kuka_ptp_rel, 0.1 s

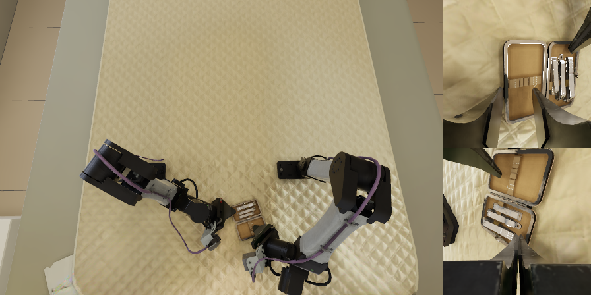R joints 59 103 22 53 -7 48, 151 36 21, 34 81 -47, 43 -58 -69, 0. L joints -21 101 52 -32 43 40, 223 116 25, -16 -67 -73, -86 -26 43, 36. Camera 131 -2 852, -26 0 -97, 2 100 0

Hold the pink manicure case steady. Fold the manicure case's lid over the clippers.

R: PTP_REL {A1 0.21, A2 -0.12, A3 -0.08, A4 0.04, A5 0.26, A6 -0.06}
L: PTP_REL {A1 0.11, A2 -0.22, A3 0.53, A4 -0.84, A5 0.04, A6 0.14}
L: GRIP(37.0)
